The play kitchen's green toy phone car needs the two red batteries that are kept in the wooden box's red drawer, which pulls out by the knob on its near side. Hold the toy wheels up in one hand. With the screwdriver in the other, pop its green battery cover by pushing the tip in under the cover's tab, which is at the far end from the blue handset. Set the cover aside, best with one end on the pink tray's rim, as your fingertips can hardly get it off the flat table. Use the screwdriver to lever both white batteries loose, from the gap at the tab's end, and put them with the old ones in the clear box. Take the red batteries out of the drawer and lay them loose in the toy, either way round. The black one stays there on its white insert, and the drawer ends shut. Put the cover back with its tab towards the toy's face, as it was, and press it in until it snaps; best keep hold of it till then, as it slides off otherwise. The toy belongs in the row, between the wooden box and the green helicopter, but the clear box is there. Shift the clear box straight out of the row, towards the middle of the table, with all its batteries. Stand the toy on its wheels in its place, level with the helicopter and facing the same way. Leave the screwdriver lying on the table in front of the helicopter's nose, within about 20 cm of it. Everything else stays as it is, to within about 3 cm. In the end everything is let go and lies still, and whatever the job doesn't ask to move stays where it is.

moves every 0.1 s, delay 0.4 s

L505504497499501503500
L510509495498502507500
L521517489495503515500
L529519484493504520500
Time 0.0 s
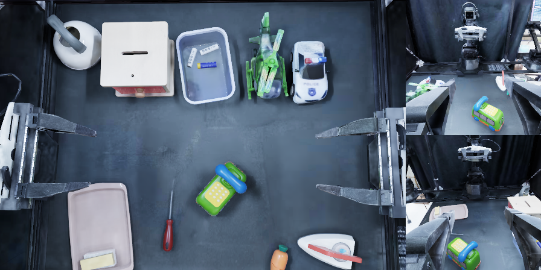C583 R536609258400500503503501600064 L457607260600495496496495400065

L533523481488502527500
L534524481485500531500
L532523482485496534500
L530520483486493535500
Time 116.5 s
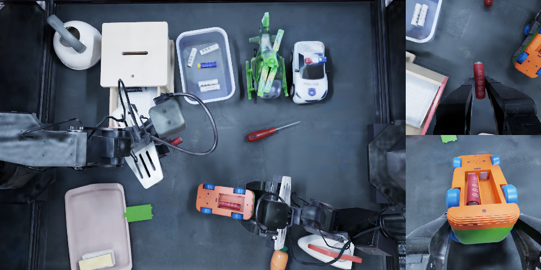C583 R511677237418555514517500599060 L481653265547588506531490406013

R501502500 L541507457502514496490
R501502500 L538507460501508497490
R501502499 L531503468500504497490
R501502500 L524501475500502497490
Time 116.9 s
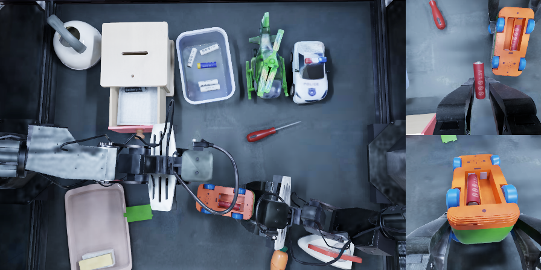C583 R511677237418555514517500599060 L494657253552585494492498400013

R501502500 L516497485
R501502500 L510495491
R501502500 L507492493
R501502500 L506493494
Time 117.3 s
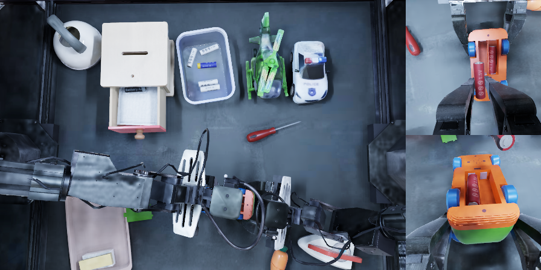C583 R511677237418555514517500599060 L503661242552585492486499401013

R501502500 L506493494
R501502500 L506493494
R501502500 L504495495
R501502500 L502497497
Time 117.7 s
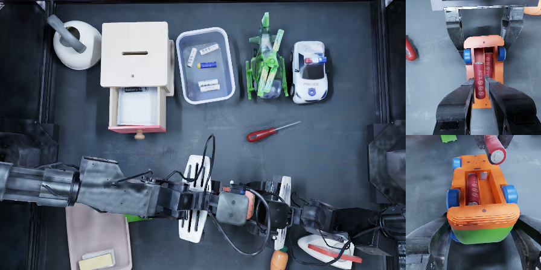C583 R511677237418555514517500599060 L504661241552585492486499401013

R501502500 L501498499
R501502500
R501502500
R501502499
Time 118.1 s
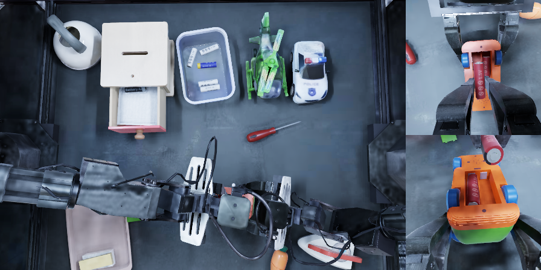C583 R511677237418555514517500599060 L505660240554584491486499401013

R501502500
R501502500 L502506499
R501502500 L504512499
L504516499
R501502500 L504516499
R501502500 L504515499
R501502500 L503514499
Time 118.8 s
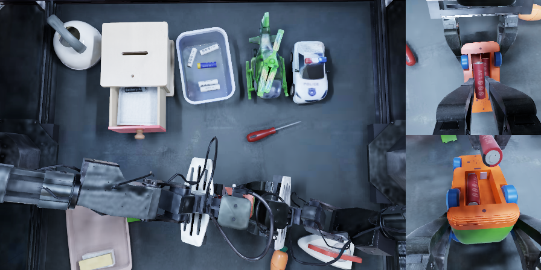C583 R511677237418555514517500599060 L506661240554584491486499401013

R501502500 L502511500
R501502500 L502509500
R501502500 L501505500
R501502499 L500503500
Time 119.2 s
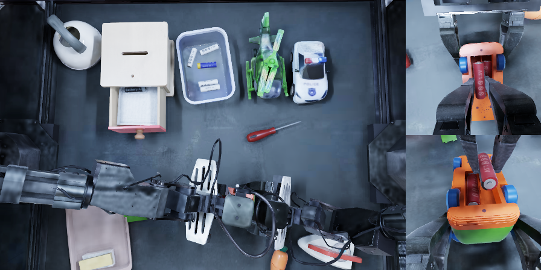C583 R511677237418555514517500599060 L508666239554584491486499401013

R501502500
R501502500
R501502500
R501502500
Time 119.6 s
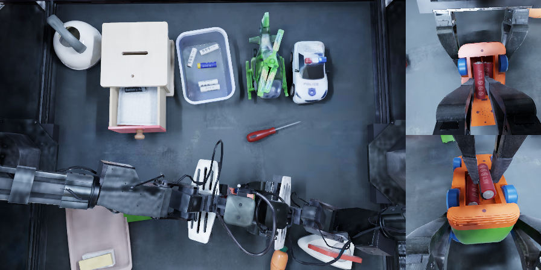C583 R511677237418555514517500599060 L508668239554584491486499401013

R501502500
R501502500
R501502500
R501502499 L500501500500500500514
R501502500 L500501500500500500512
R501502500 L500501500500500500509
R501502500 L500501503
R501502500 L500501503
R501502500 L500501503
R501502500 L497494504
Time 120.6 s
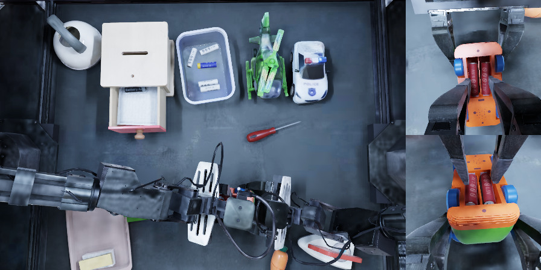C583 R511677237418555514517500599060 L508668238554584491485499401023

R501502500 L495486504
R501502500 L487476507499498501500
R501502500 L481467507498496500500
R501502499 L468473511496487503500
R501502500 L457484515495480507500
R501502500 L452492518495472510500
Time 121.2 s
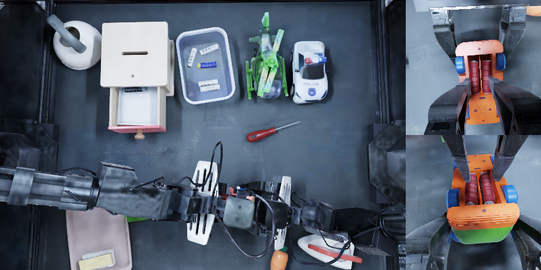C583 R511677237418555514517500599060 L507666239553584491486499401024

R501502500 L453495517495467511500
R501502499 L456497516497463510500
R501502500 L459498513499462509500
R501502500 L461498511502461506500
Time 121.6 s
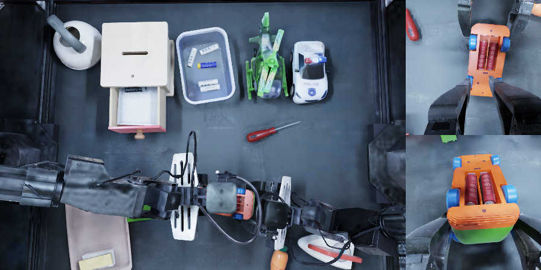C583 R511677237418555514517500599060 L495660245548588498511491401024

R501502500 L462498512505460504500
R501502499 L462498513508460501500
R501502500 L461498514511461499500
R501502500 L460502519515463497500
